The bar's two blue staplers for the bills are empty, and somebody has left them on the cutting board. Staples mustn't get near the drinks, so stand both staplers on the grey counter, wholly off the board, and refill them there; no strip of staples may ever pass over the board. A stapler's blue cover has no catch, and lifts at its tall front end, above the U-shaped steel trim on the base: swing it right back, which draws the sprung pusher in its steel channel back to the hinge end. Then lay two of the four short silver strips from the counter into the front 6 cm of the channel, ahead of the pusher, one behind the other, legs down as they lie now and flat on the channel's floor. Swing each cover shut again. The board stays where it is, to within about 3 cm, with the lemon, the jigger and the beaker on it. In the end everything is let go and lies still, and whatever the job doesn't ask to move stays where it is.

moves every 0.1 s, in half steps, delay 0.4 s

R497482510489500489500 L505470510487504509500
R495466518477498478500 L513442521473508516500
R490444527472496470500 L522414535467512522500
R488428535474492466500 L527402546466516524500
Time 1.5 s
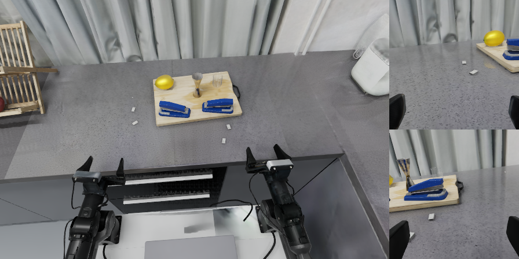C555 R558671353484503599598511516100 L421675346503508600600508496100

R485432541476490466500 L530416556468518524500
R485440543476488468500 L534428560468520524500
R490452535484490475500 L527448548477518517500
R487456539483488477500 L533454550479520513500
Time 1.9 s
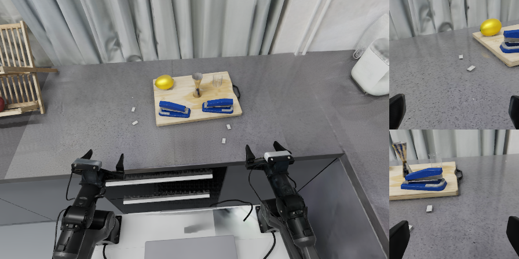C555 R557667356483522596599502517100 L423666351507527596598516489100

R483456545481486477500 L538456557477522513500
R485458541485486481500 L537458551481520509500
R485460543485486481500 L541464555483520509500
R483464549485484483500 L546470559479522509500
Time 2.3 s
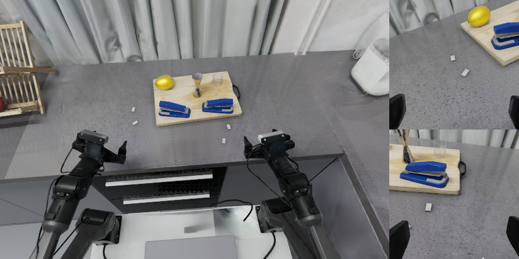C555 R555662362482538591597490523100 L427658359511545589593526475100

R483466545487486485500 L545470553484520507500
R481470547487482485500 L549474553484522507500
R479472551485480485500 L554480556482526505500
R479472545485482485500 L553480550484524505500
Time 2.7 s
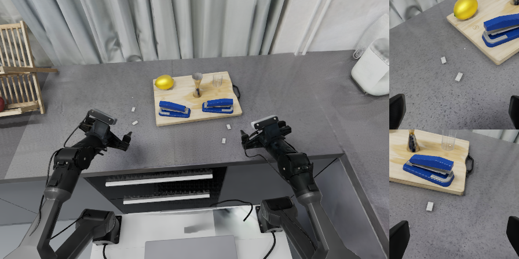C555 R552658370480551583593482533100 L432656370516559579587529461100

R479476547485480487500 L557484548486526503500
R477480549485478487500 L561488548484528503500
R477480545487476487500 L557488542486528501500
R477484545487476491500 L560492538486528501500
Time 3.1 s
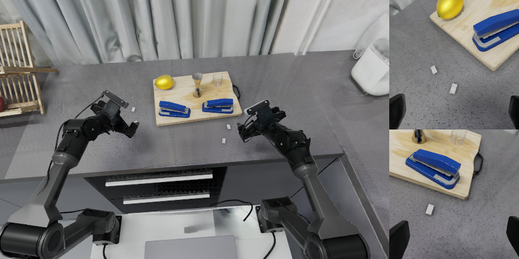C555 R549658378477563574587479545100 L439656381521570569580529447100

R475486544487476491500 L564496536486530501500
R475488540488476493500 L562494532486528499500
R475490538488476493500 L564498528486530499500
R473492538488472495500 L567500524486532497500
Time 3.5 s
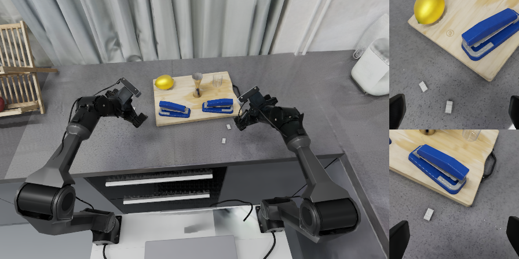C555 R546659387474573564579478557100 L445660392526578557570526434100

R474490534488474495500 L567496518488532497500
R474492532488472497500 L567498512488532495500
R474492526488472499500 L564494508488532495500
R477488521490474501500 L560488502490530493500
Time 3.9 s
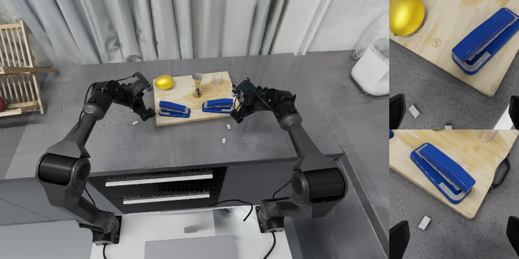C555 R542663397471580553570480569100 L453668402530584545558521422100

R479480511494478502500 L551476491493524491500
R482478505496480502500 L539458481497516490500
R482474501496482504500 L530442472501510490500
R482472497498482504500 L524434468503508490500
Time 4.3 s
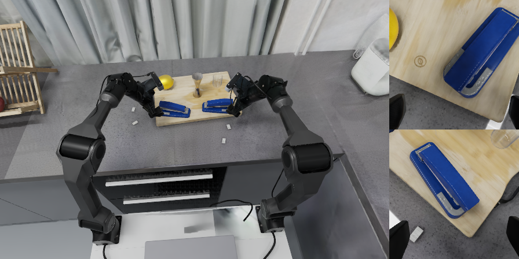C555 R539669405468585541559484579100 L460677409533589532545515412100

R484468493498484506500 L522432467503506490500
R487464491498486506500 L522432467503506490500
R487462489498486506500 L522432467503506490500
R487460487500488506500 L518438471503504490500
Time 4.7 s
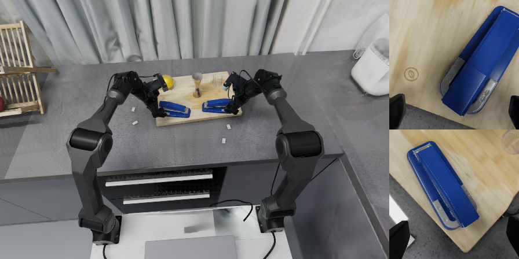C555 R537673409466588534553487584100 L463680411534590528542512410100

R485458487500488506500 L511454481503502492500
R487456485500488506500 L505474488
R487450479502490506500 L500492496
R490448475502492506500
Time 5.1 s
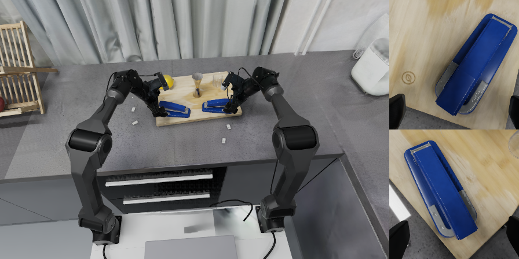C555 R537676412465589530548489587100 L465675408537588528540512409100

R490446475502494506500
R490444475502494506500
R492444475504494506500
R492452475504496506500
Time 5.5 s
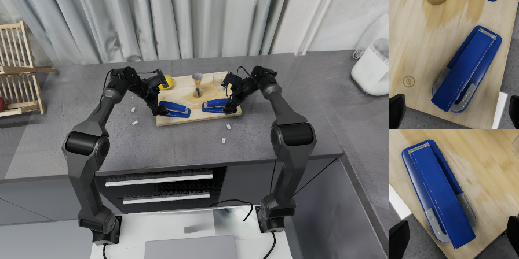C555 R536677413465589528546490588100 L466672407539588528540511409100

R495466484502496504500
R499482490
R500496496
hold
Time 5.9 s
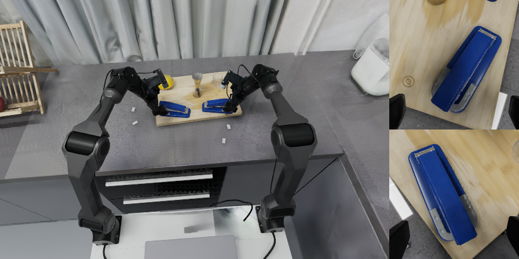C555 R535673411462588529545490589100 L466672407539588528540511409100

hold
hold
hold
hold
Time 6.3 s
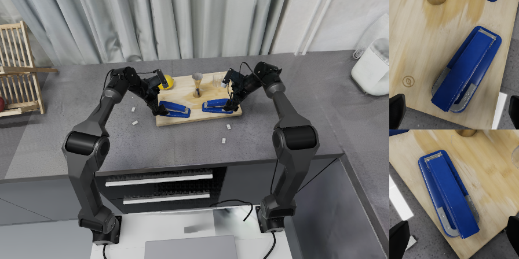C555 R535671410461588528544491589100 L466672407539588528540511409100

R484514507494502500500 L518514505496500504500
R471526514488504499500 L533524510490498503500
R469532516484506499500 L538530508488500505500
R471540510484504499500 L530536504490500505500
R480538507486502497500 L522534501492500505500
R484532505490502497500 L518528501494500506500
R486528503492502497500 L516522503496500506500
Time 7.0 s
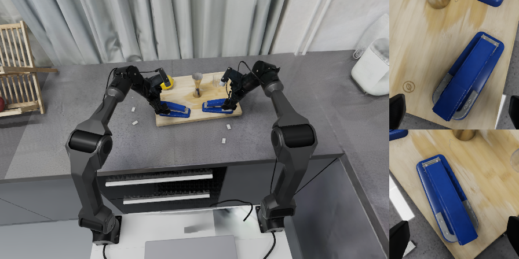C555 R532672412461588526545494589100 L469674409539588526541508409100

R490520501494500498500 L510516499498502506500
R494518502494500496500 L504516496498502506500
R496520500494498496500 L500518496498504506500
R498524496494498496500 L500520496496504506500
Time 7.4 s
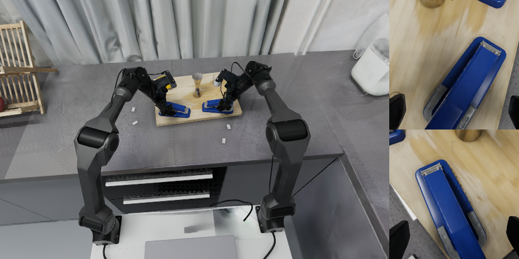C555 R529677413461590521547499588100 L473678410538590523542505409100

R498526496492498495500 L498524496496504506500
R498522496494498496500 L498518496496504506500
R498518494494498496480 L498510494498504504480
R498512494496498498480 L498506494500504504480
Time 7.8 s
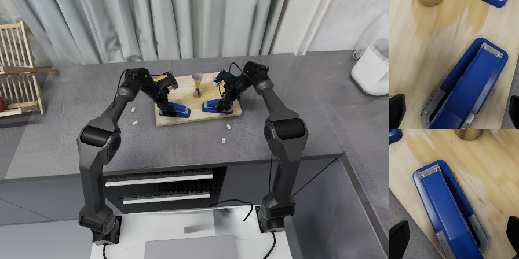C555 R529678414462590520547500588100 L473680410537590521542504409100

R498510494498498498490 L498504494500504504491
R498510494 L498504494
R496510494 L498504494
R498508496 L498504494
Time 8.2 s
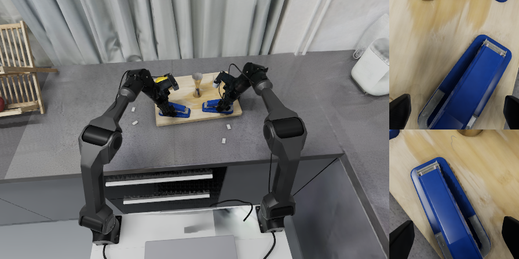C555 R529680414462591519547501588082 L473682410537591520542503409081

R500506496498498498475 L500504494500504504476
R500506498498500498475 L500502496500502502476
R500506498498500498487 L500502496500500502488
R500504498
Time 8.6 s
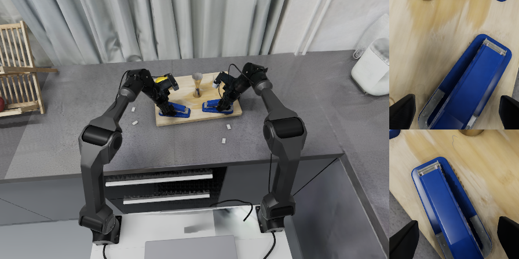C555 R528680414462591518547502588081 L473682410536591520541504409080

hold
hold
hold
R500500498500500500484 L500500500498500498484
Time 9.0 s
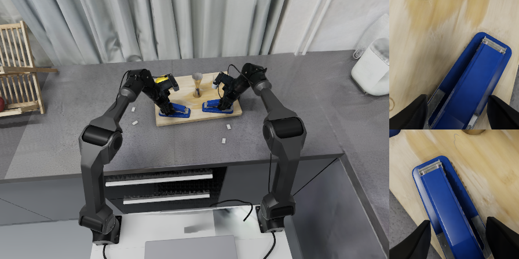C555 R528681414463591518546501589056 L473682409535591520540505409056

R500500498500500500484 L500500500498500498484
R500500500500500500492 L500500500500500500493
hold
hold
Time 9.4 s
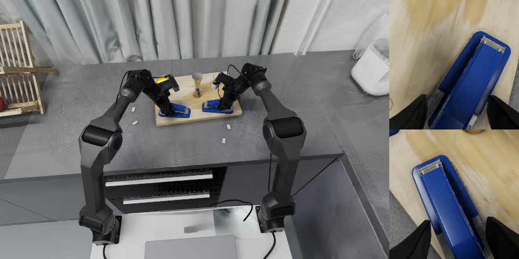C555 R529681414463591518546502589048 L473682409535592520540504409048

hold
R500498500500500500487 L500500500500500498487
R500500500500500500487 L500500500500500498487
R500500500500500500493 L500500502500500500494
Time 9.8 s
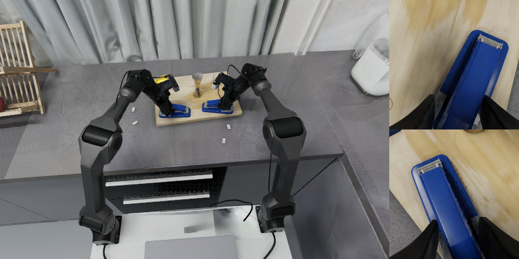C555 R529681414463591518546502589041 L473682409535592520540504408041

hold
hold
hold
R500500500500500500485 L500498502500500500485
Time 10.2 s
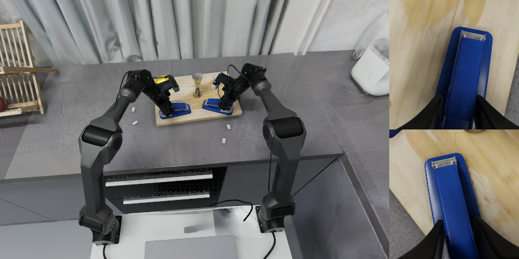C555 R528681413463591517546502589029 L473683409535592519540504408029

R500500500500500500485 L500498502500500500485
R500500500500500500491 L500500502500500500492
R500500500500500500491 L500500502500500500492
R500500500500500500491 L500498502500500500492
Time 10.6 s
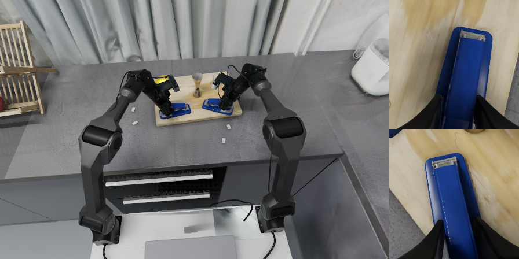C555 R528681413463591517546502589024 L473683409535591519540504408023

hold
hold
hold
hold
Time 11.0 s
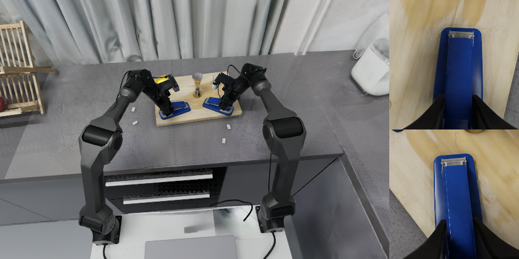C555 R528681413463591517546502589024 L473683409535592519540504408023

R500500500500500500540 L500500502500498500540
R500500500500500500540 L500500502500498500540
R500500500500500500538 L500500502500500500539
R500500500500500500519 L498502500500500500519
R500500500500500500506 L498502500500500500506
hold
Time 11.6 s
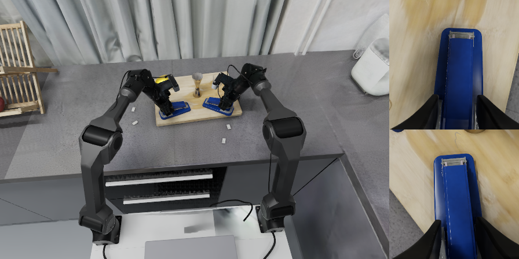C555 R528681413463591517546502589054 L473682409536591519540504409055

hold
hold
R500508500 L500510500
R500516500 L500518500498502502500
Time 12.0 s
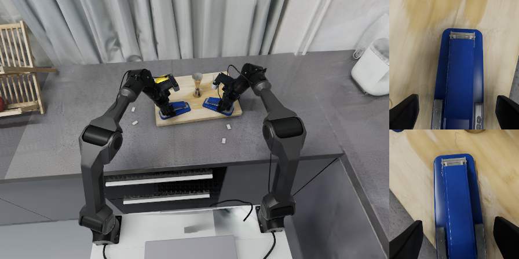C555 R528681413463591517546502589073 L473682409535591519541504409074

R500520502498500500500 L500522498
R500514504 L500518498
R500512504 L500516498
R500514504 L500518498496502502500
R498518504 L500522496
R498518504 L500522496
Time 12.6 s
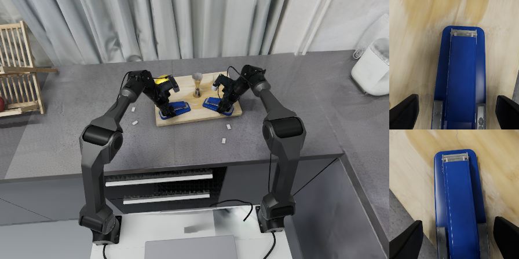C555 R529684413464592516546503588073 L473685409535592519540503409074

R498512504 L500514496
R496506504 L502508498
R496502504 L502504498
R496502504 L502504496
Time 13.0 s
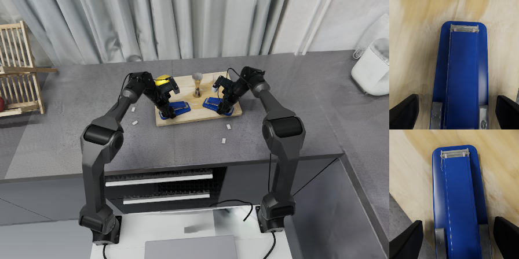C555 R529686413464592516547503588073 L473687409535592518540503408074

R496502504 L502504496
R496502502 L502502496
R498500502500498502460 L502502498498500500460
R498500502500498502460 L502502498498500500460
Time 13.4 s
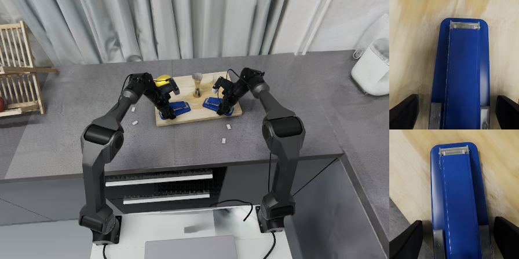C555 R529687413464592516546503589073 L473688409534592517540502408074

R498498500500498500460 L502502498498500500460
R498498500500498500460 L502500498498500500460
R500498500500500500460 L502500498498500500460
R500498500498500500460 L502502498498500500460
hold
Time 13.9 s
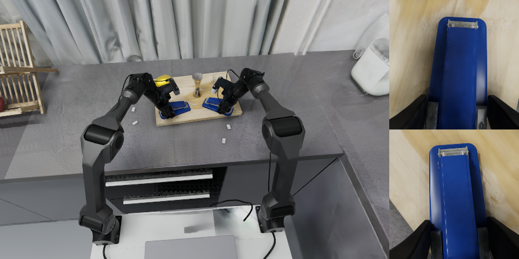C555 R529687413463592516546503589056 L473688409534592517540502408056

hold
hold
hold
hold
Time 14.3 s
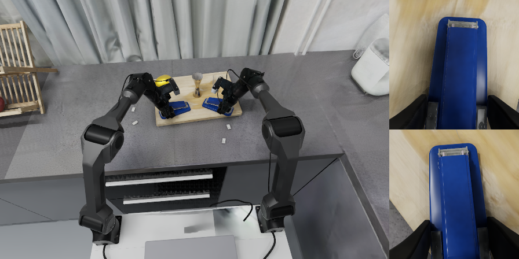C555 R528687413463592516545503589056 L473688409534592517540502408056

R504472498502506500490 L498474496502494498490
R506446496502512500490 L494446496504490498490
R517446491502526500490 L487446487502474498490
R525448490504538498490 L477446484502464500490
R531460488502546496490 L471452484504454500490
R535472488500550496490 L469462484502452502490
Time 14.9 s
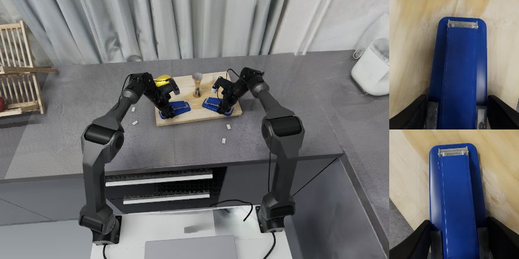C555 R529686413464592514547505588056 L473688408534593516542500409056

R535480492498552496490 L467470488502450502490
R535482492498552496490 L467472490502452502490
R535484492500552496490 L467474490502452502490
R537484492500550496490 L465476490502452504490
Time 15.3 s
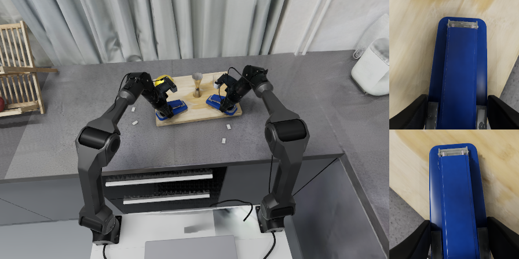C555 R533681409470593518566507575056 L469683404529594519561497421056

R538486494500550494490 L464478492504450504490
R538488494502550494490 L464480492504450504490
R539490493502552494490 L462482492506450506490
R539492493502550494490 L462484492506452506490
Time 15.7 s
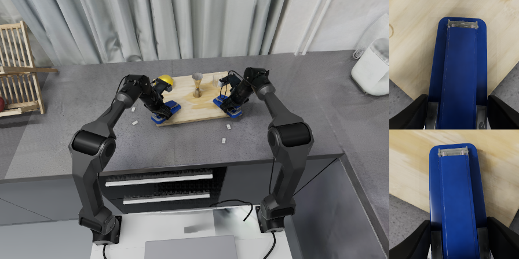C555 R537680406478595520585509552056 L465682399521596520581495441056

R540492495505550492490 L460486491508452507490
R542492495505550492490 L460488491508452507490
R543494493505550492490 L458488493510452507490
R543494493507550492490 L458488495510452507490
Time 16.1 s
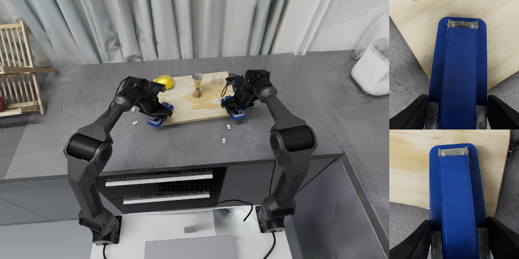C555 R542680403485597521596509525056 L460682395512597521594495467056

R543496493507550490490 L458490495512452507490
R545496493509550491490 L456492495511452509490
R544496495509550491490 L456492493511452509490
R546496495509548491490 L454492495513452509490
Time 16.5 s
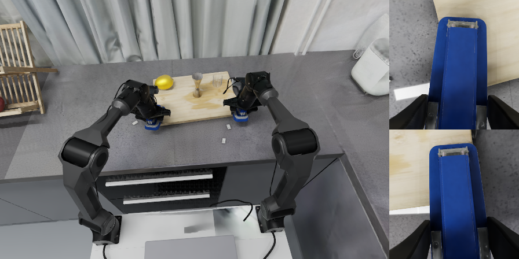C555 R546680400494597522600507496056 L456682390505597522600496495056

R546496495511548489490 L454494493513452509490
R547498493511548489490 L452496493513454509490
R549500493511548489490 L452498495515454511490
R548500495513548489490 L452498495515454511490
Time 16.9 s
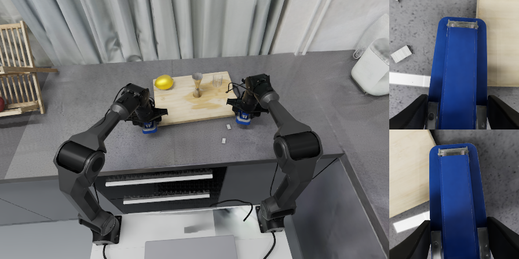C555 R551680397502597522594505467056 L452682386497597523597498524056

R550500495513548487490 L452500495515454511490
R550500495513546487490 L450502495515454511490
R550502497513546485490 L450504495515456511490
R550504495513546485490 L448504495517456513490
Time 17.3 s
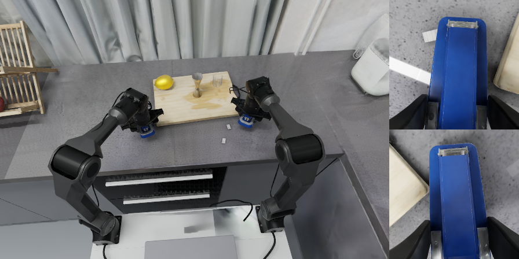C555 R555681394510597521581504441056 L448683382489597523586497551056

R552506495515546485490 L448506495517456513490
R553506493515546485490 L448508495517456515490
R555506494515546485490 L450514495513458517490
R554508496513544483490 L450522495509460519490
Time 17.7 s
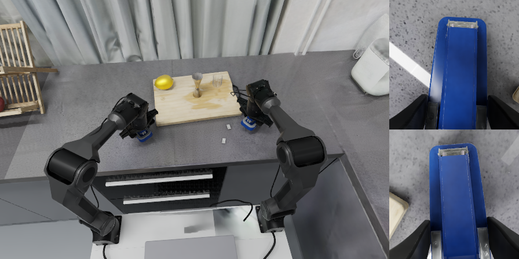C555 R560682391519596520561505421056 L444685379482596523568495573056

R552514495511542483490 L458524501505474520490
R550518497507536480490 L464524506501488522490
R544516499505526482490 L469520510497500522490
R538518502499512482490 L469520510495502522490
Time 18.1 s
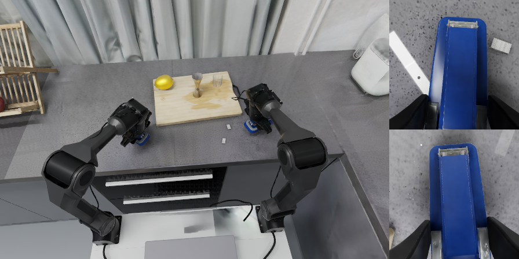C555 R564684388526595518536508407056 L440687376475594523546491589056

R534522504495504482490 L469520510495504522490
R532522506493500482490 L469518510494502524490
R530522506491498479490 L469512510497504522490
R530520506491498479490 L471510508497504520490
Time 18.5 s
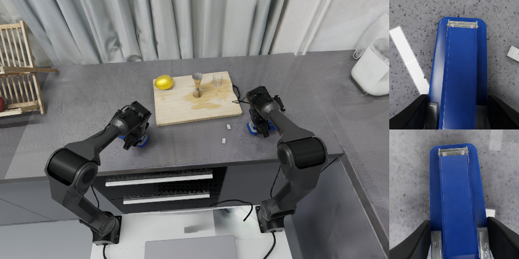C555 R566687387531594516517511402056 L440691376472594519539493592056

R530518506493496482490 L471508508497504520490
R530512506495496482490 L471508508497504518490
R528510506495496484490 L471508508497506518490
R528510506495496484490 L471508508497506518490
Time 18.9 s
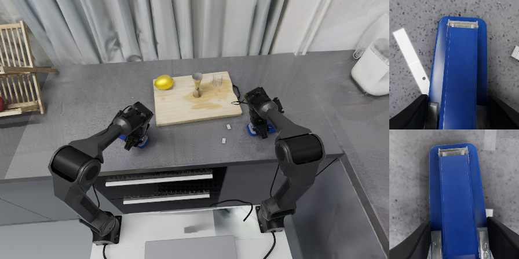C555 R567690387533594511514507401056 L439692376470594518538494592056

R528510506495494486490 L474506506499504516490
R528510506495494486490 L476504502499504514490
R528510506495494486490 L482504501497502510490
R524506504495494486490 L488504497498500506490
